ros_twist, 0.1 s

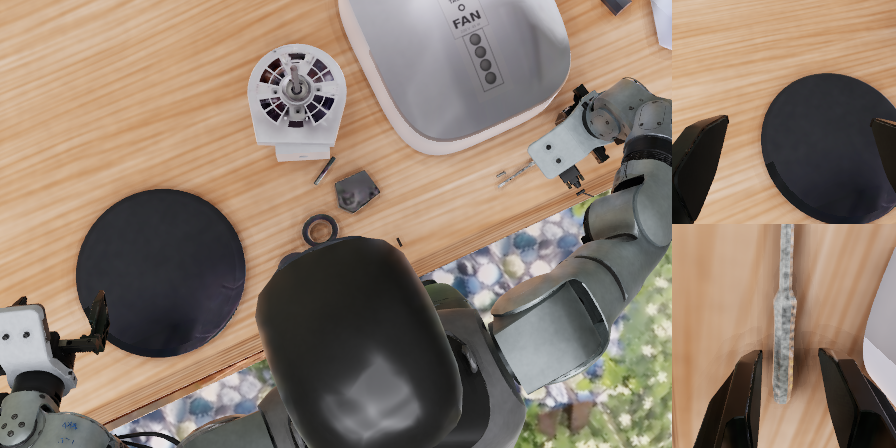R 197 -370 19, 11 4 -99, 97 21 12, 30. L 218 282 167, 76 -30 -58, -32 -94 7, 82. Camera 52 26 1088, 14 -6 -99, -38 -92 0

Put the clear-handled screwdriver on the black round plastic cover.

right_twist: {linear: {x: 0.001, y: 0.003, z: -0.031}, angular: {x: 0.00, y: 0.00, z: 0.00}}
right_gripper: {position: 0.031}
left_twist: {linear: {x: 0.000, y: 0.000, z: 0.000}, angular: {x: 0.00, y: 0.00, z: 0.00}}
left_gripper: {position: 0.082}
